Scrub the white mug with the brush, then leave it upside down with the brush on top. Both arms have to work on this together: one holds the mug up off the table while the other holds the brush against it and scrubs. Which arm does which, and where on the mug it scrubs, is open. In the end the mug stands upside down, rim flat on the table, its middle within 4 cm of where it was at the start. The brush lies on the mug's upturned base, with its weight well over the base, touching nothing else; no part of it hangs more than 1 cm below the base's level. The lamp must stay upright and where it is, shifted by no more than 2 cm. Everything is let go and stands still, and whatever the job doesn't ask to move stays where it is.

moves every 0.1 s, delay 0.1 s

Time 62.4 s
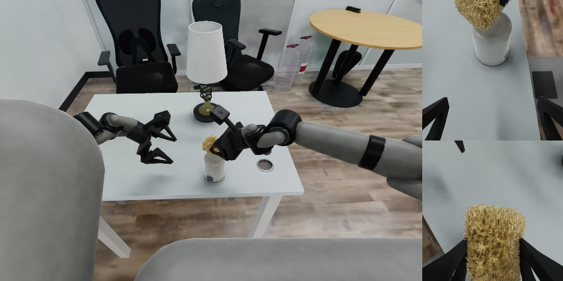C546 R499623356442570542558500581047e590565285 L467626353574568499499501400090e413557272

R496511496e495513496
R494511495
R493507497
R495504498
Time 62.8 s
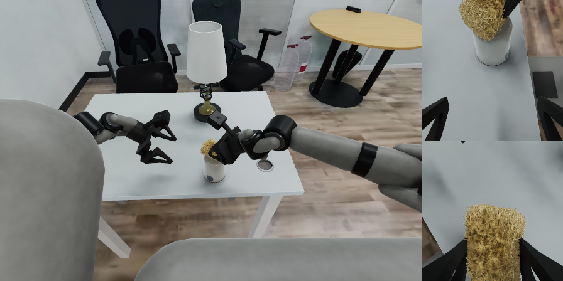C546 R498627355443571542559499581047e588569284 L466626354574568500499501400090e413557272

R495504497
R495505497
R496508497
R496506496
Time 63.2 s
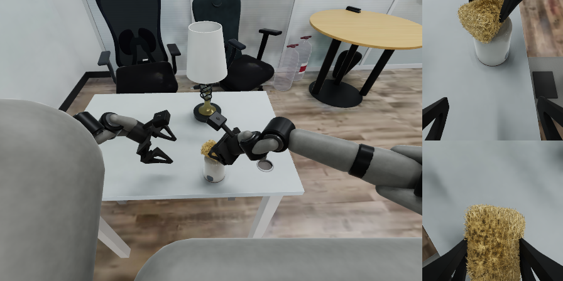C546 R498629356443570543559499581047e587570284 L466626354574567500499501400090e413557272

R495502495e498507497
R495501495e498506497
R496502495
R496501495
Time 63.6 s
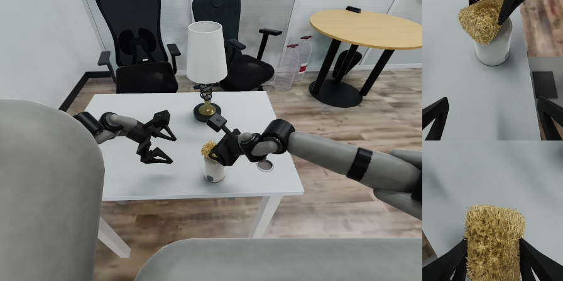C546 R498630356443570543559498581047e587572284 L466626354574567500499501400090e413557272

R496501495
R497501496
R499501497
R500501497
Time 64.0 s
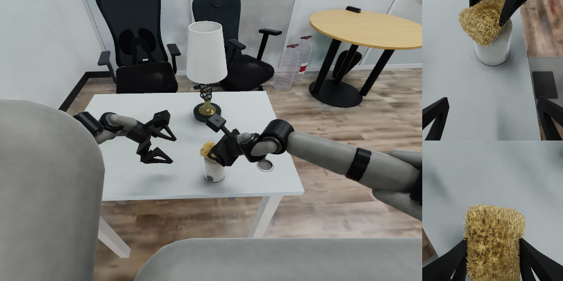C546 R497630356443570543559499581047e587572284 L466626354574567500499501400090e413557272

R500500497
R500501498
hold
hold
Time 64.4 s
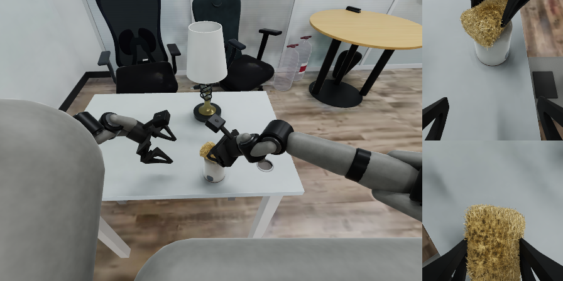C546 R497630355443570542559499581047e587572283 L466626354574568500499501400090e413557272

hold
R500499499500500500534
R500499499500500500534
R500499500500500500530
R500496503501500500510
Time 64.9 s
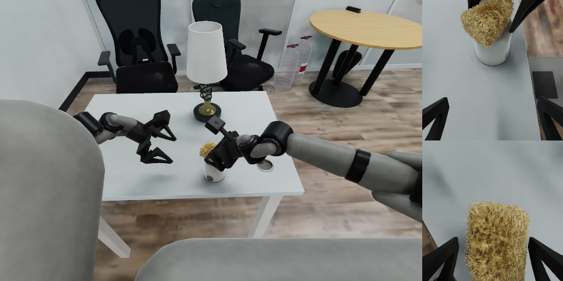C546 R497631354443571541558500581075e587572283 L466626354574567500499501400090e413557272

R501495504
R501496503
R500497502
R502490500
R505483498
R509473496
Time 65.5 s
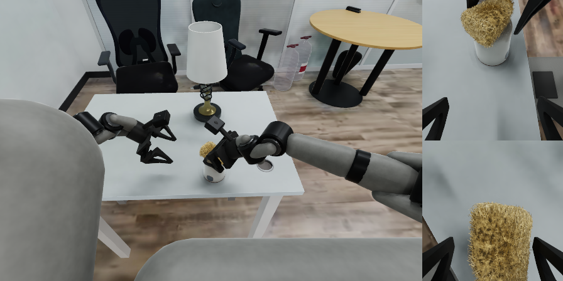C546 R496629353442570541557500582080e588572283 L466626354574567500499501400090e413557272

R515468497
R525469498
R532473499e524483487
R536483500e523486484
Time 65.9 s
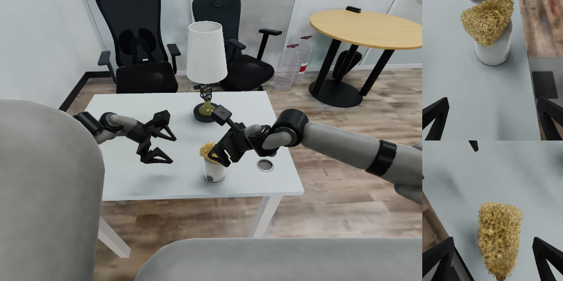C546 R502618351441570541557500582080e594566281 L466626354574567500499501400090e413557272

R530489498
R523498494
R518496497
R513493500
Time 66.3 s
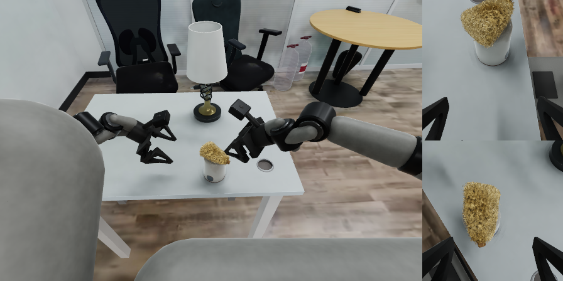C546 R513615350443571542558499582080e601561276 L466626354574567500499501400090e413557272

R510494499
R508494499
R508494501
R508494501
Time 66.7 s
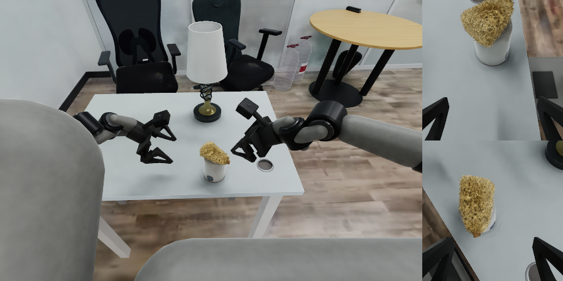C546 R517614350443571542558499582080e604558274 L466626354574567500499501400090e413557272

R507494500
R507493500
R505494500
R503495501
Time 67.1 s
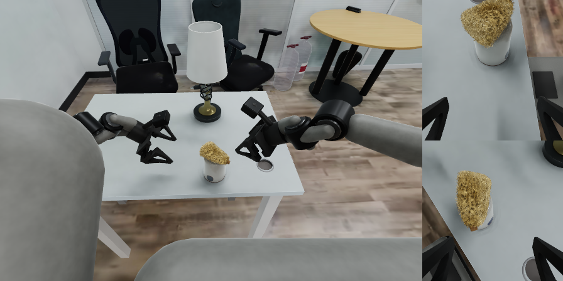C546 R520613350443571541558499581080e605556273 L466626354574567500499501400090e413557272

R500496500
R499496500
R499496501
R499496501
R500496501
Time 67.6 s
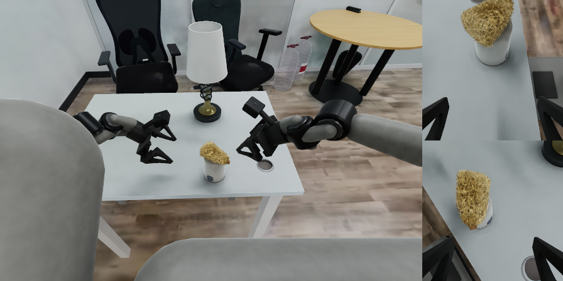C546 R521613350443571542558499581080e606556272 L466626354574567500499501400090e413557272

R500498500
hold
hold
hold
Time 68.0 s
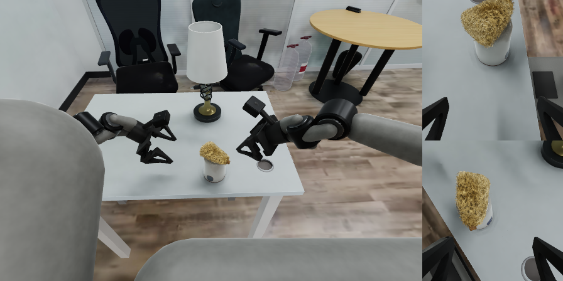C546 R521612350443571542558499581080e606556272 L466626354574567500499501400090e413557272

hold
hold
hold
hold
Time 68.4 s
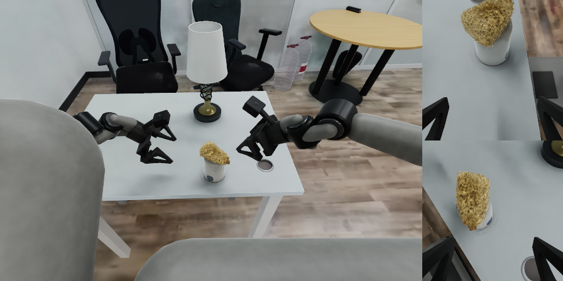C546 R521612350443571542558499581080e606556272 L466626354574567500499501400090e413557272

hold
hold
hold
hold
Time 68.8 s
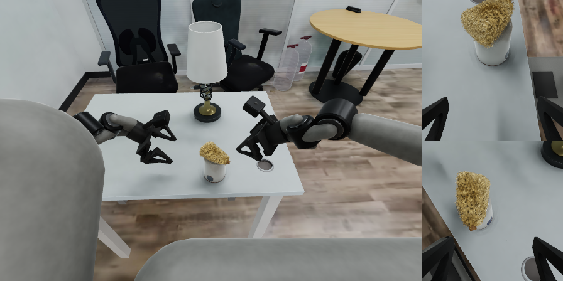C546 R521612350443571542558499581080e606556272 L466626354574567500499501400090e413557272

hold
hold
hold
hold
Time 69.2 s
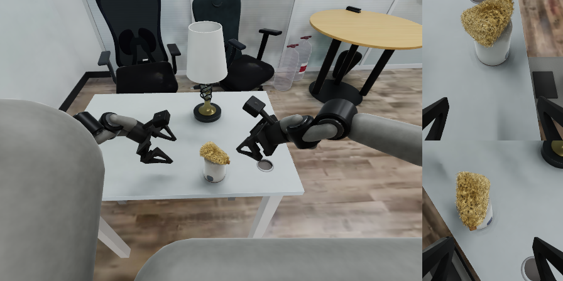C546 R521612350443571542558499581080e606556272 L466626354574567500499501400090e413557272

done
